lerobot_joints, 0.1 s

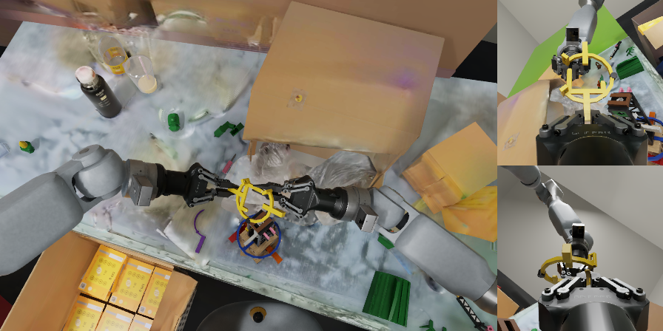R joints -37 33 -26 108 28 41 -22, 384 9 376, 13 96 26, 77 -26 59, 8. L joints -57 -27 112 -109 -46 -29 36, 397 50 329, 0 -88 -47, -78 29 -55, 10. Camera 151 36 1158, 34 -1 -94, -4 -100 0
{"right_j1.pos": -36.8, "right_j2.pos": 33.5, "right_j3.pos": -25.6, "right_j4.pos": 107.8, "right_j5.pos": 28.2, "right_j6.pos": 40.8, "right_j7.pos": -22.2, "right_grip.pos": 8, "left_j1.pos": -56.6, "left_j2.pos": -26.7, "left_j3.pos": 111.8, "left_j4.pos": -109.3, "left_j5.pos": -45.9, "left_j6.pos": -28.8, "left_j7.pos": 35.6, "left_grip.pos": 10}

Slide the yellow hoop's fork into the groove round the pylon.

{"right_j1.pos": -36.8, "right_j2.pos": 33.5, "right_j3.pos": -25.6, "right_j4.pos": 107.8, "right_j5.pos": 28.2, "right_j6.pos": 40.7, "right_j7.pos": -22.2, "right_grip.pos": 0, "left_j1.pos": -56.9, "left_j2.pos": -26.7, "left_j3.pos": 111.7, "left_j4.pos": -109.4, "left_j5.pos": -46.2, "left_j6.pos": -28.5, "left_j7.pos": 35.8, "left_grip.pos": 0}
